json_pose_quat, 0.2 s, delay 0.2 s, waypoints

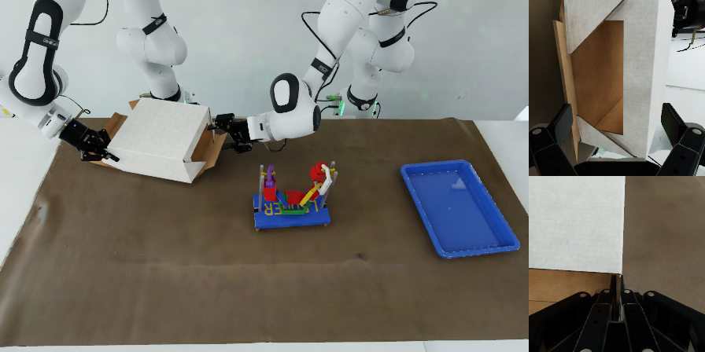R 397 -498 72, 18 72 -67, 98 -20 5, 4. L 351 -173 119, -20 -87 -45, -12 -43 89, 87. Camera 1041 -46 876, -58 3 -82, 2 100 2
{"right": {"position": [0.397, -0.498, 0.072], "rotation": [0.237, -0.703, -0.585, -0.327], "gripper": 0.004}, "left": {"position": [0.351, -0.173, 0.119], "rotation": [0.524, 0.844, -0.104, -0.052], "gripper": 0.087}}

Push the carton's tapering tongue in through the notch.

{"right": {"position": [0.395, -0.494, 0.072], "rotation": [0.233, -0.706, -0.583, -0.328], "gripper": 0.000}, "left": {"position": [0.370, -0.179, 0.110], "rotation": [0.513, 0.849, -0.109, -0.066], "gripper": 0.088}}
